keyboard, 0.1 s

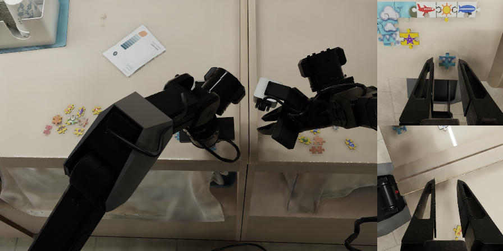R 86 807 397, -59 77 25, 38 0 92, 20. L -28 833 379, 2 98 20, 100 -2 1, 23. Camera 862, -8 89 44, 100 8 0

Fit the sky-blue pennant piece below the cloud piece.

R> x1 L> x1
